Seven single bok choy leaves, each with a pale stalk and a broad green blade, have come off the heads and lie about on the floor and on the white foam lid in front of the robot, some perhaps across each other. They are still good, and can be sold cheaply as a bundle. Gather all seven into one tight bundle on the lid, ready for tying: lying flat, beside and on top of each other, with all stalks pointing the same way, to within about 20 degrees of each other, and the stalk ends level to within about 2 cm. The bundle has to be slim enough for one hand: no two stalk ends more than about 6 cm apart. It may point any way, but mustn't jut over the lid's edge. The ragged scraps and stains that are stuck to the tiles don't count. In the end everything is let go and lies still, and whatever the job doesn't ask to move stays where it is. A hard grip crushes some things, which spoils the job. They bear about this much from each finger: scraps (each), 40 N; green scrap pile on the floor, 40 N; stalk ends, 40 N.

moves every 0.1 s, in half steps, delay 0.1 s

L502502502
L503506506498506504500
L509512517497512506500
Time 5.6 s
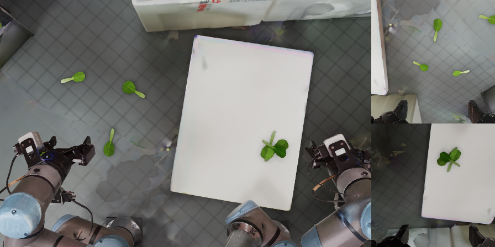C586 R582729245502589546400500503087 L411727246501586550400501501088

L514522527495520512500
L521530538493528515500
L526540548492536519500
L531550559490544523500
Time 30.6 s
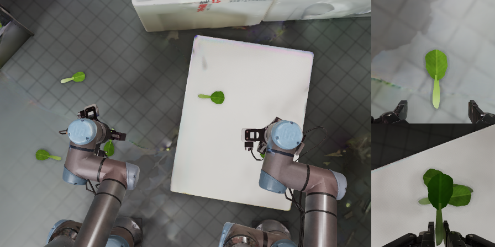C586 R552802254501600500453501412015 L412820250500600500402499519088

R367486669500460500490
R332500674498456500490
R302516669498454500490
R336518632498464500490
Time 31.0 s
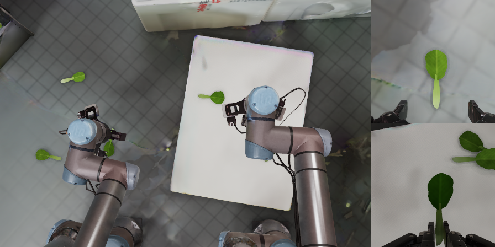C586 R534800277501600501471501404015 L412820250500600500402499519088

R312532628500462500490
R303542613500462500490
R305546597500464500490
R335542574500470500490
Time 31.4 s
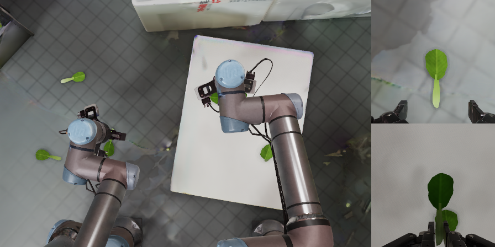C586 R512804293501600501486501401015 L412820250500600500402499519088

R383532548498480500490
R429522526498488500490
R463512513498494500490
R482508504
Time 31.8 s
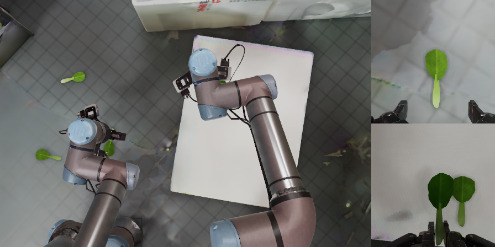C586 R498807299501600501495501400015 L412820250500600500402499519088

R490504501
R494504499
R498502498
hold
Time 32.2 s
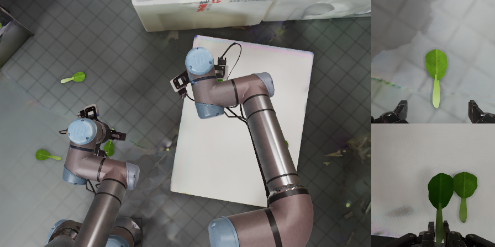C586 R497808299501600500495500400015 L412820250500600500402499519088

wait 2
R507508493 L500512502
R511516485 L502522502
R516524477 L502532504
R520526476 L502540502
R520528474 L502542502
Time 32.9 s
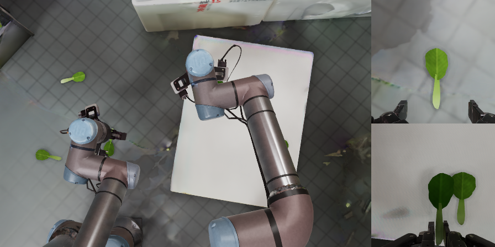C586 R498810297501600500495500400015 L412822251500600500402499519088

R523528472 L500544502
R518528479 L500540502
R513526487 L500534500
R509520493 L500526500500500500468
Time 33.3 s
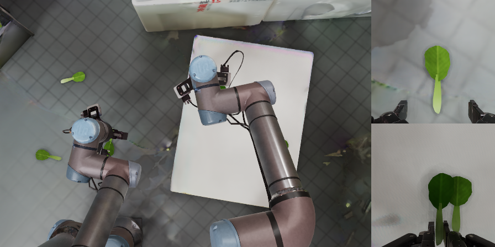C586 R500814294501600500495500400015 L412827251500600500402499519088

R504514498 L500520500500500500468
R502510500502500500514 L500514500500500500460
R502506500500500500509 L500508500500500500460
R502504500500500500509 L500504500500500500460
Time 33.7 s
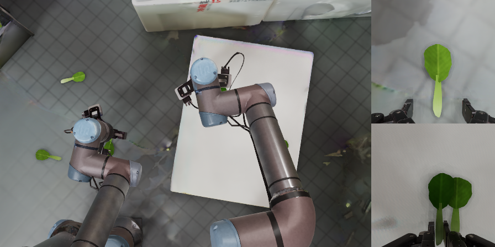C586 R500815293501600500495500400015 L412829251500600500402499519059

R502502500500500500509 L500502498500500500460
R502502500500500500508 L500502498500500500460
L500502498500500500460
L500500500500500500466
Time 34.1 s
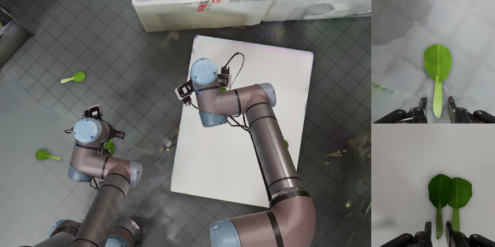C586 R500816293501600500495500400023 L412830251500600500402499519020

L500500500500500500481
L500500500500500500488
L500500500500500500488
L500500500500500500488
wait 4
R500490500 L500490500
R500480500 L500480500
R500470500 L500470500500484500490
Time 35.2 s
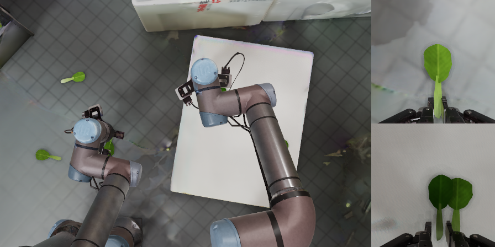C586 R501816293501600500495500400023 L412830251499600500402499519013

R500460502 L500462502500466500490
R500456502502518500540 L500458502500450500490
R500454502502534500540 L500456502500440500490
R500454502502550500540 L500456502500434500490
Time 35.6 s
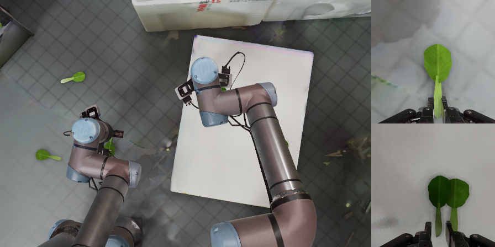C586 R501812293501600500492500400023 L412825251499600500400499504013

R500454502500560500540 L500456502500432500490
R500464502500548500540 L500464502500444500490
R500472502500534500538 L500472502502456500490
R500482502500520500524 L500478502502470500490
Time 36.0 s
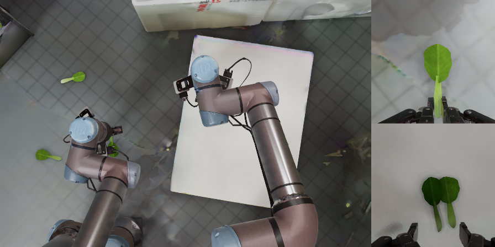C586 R501807293501600500471500404063 L412821251499600499402499479013

R500488502502510500524 L500484502502478500490
R500492502502506500519 L500486502500482500490
R500494502502502500507 L500488502500484500490
R500494500 L500488502500484500490
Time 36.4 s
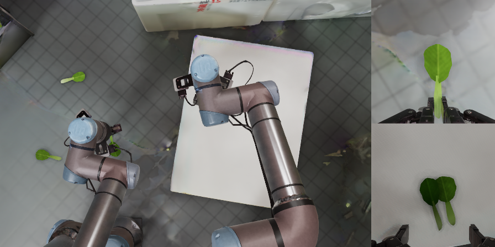C586 R501806293501600500466500406087 L412819250499600500405499470013

L500488502500486498490
L500488502500486498490
L500488502500486498490
L498490502502488500490
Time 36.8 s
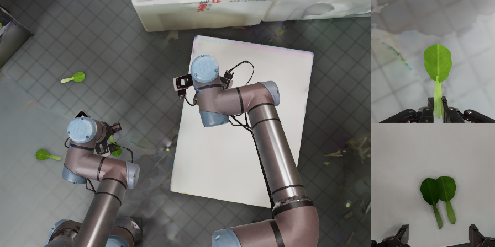C586 R501805293501600501466501406087 L412818250500600499407500464013

L498492502502446500490
L498494502502402500490
L498496502500406500490
L500498502500426500490
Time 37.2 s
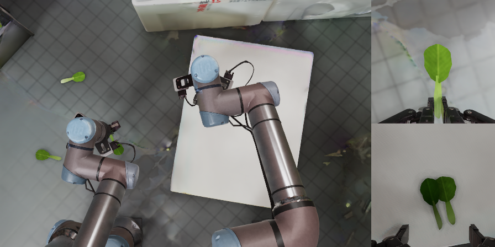C586 R501806293501600500466501406087 L412817251500600500418500442013

L500498502500454500490
L500498502500476500490
L500498502500490500490
hold
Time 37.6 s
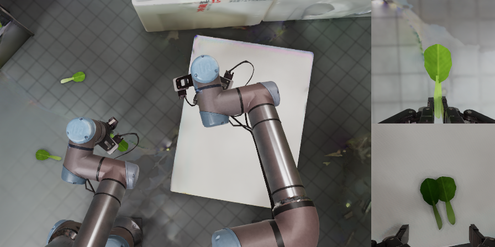C586 R501806293501600500466501406087 L412817251500600500431500428013

hold
hold
hold
hold
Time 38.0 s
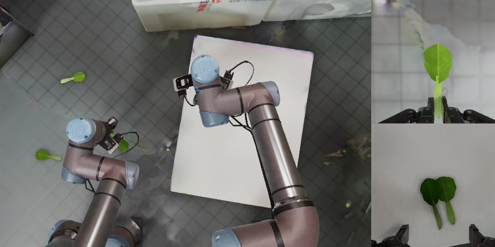C586 R501806293501600500466501406087 L412817251500600500431500427013

R508500499500504500500
R531498495500516500500
R566494486500534500500
R607490471500556500500
R644486456500576500500
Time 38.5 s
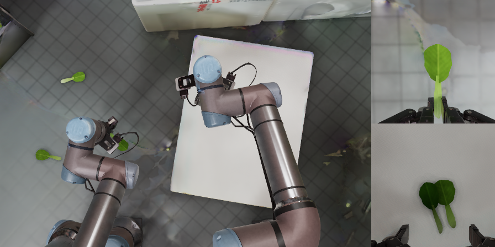C586 R505806292501600500458500409087 L412817251500600500431500428013

R674486437500596500500
R696488417502612500500
R706492396502624500500
R706498378502632500500
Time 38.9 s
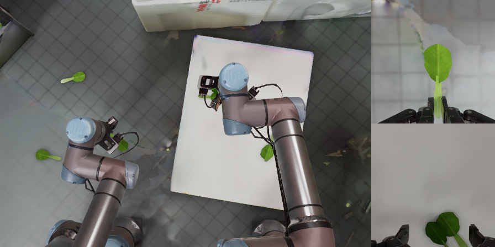C586 R527804284501600500426500433087 L412817251500600500431500428013

R697506365502634500500
R679514355500634500500
R659520355500628500500
R635524359500620500500
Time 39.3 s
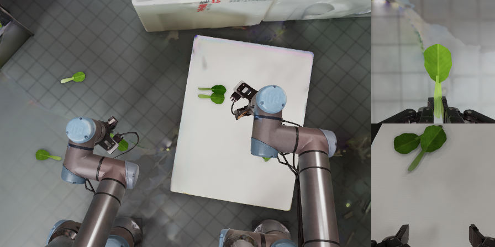C586 R550805268501600499401501483087 L412817251500600500431500428013

R608524373500606500500
R582522393502588500500
R557518421502564500500
R537512449502542500500
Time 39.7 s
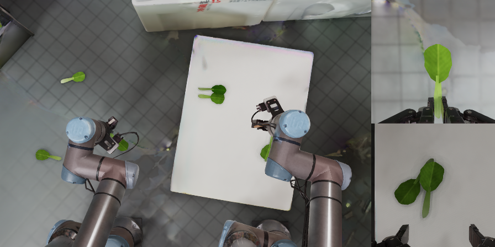C586 R562808253500600499403501525087 L412817251500600500431500428013

R521508470500524500500
R511504485500512500500
R505500492
R502500496
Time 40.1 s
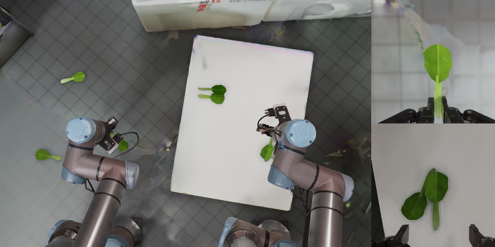C586 R565809249500600499406501534087 L412817251500600500431500428013

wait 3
L504498504500498500490
L517496516500494500490
L537490531500490500490
L564486552500482500490
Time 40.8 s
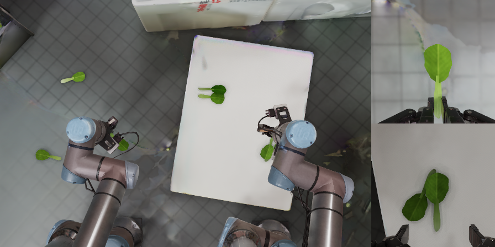C586 R565809249500600499406501535087 L413817252500600500432500427013

L592480570500476500490
L621476587500470500490
L648472595500464500490
L674470600500460500490
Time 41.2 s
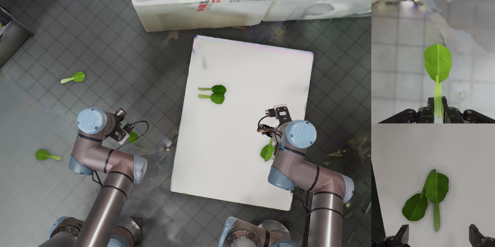C586 R565809249500600499406501535087 L424815260500600500440500420013

L696470600500458500490
L713470593500456500490
L726472584500454500490
L731474570500454500490
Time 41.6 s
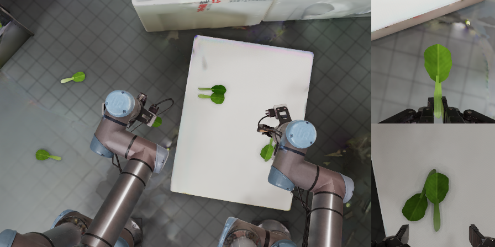C586 R565809249500600499406501535087 L448811272500600500455500411013

L730478556500456500490
L723480542500458500490
L706484528500462500490
L683488516500466500490
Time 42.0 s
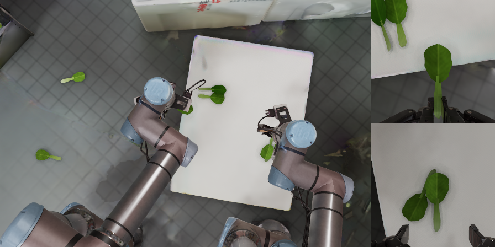C586 R565809249500600499406501535087 L475808279500600500472500404013

L650490507500472500490
L610494504498480500490
L572496500498488500490
L542498500498492500490
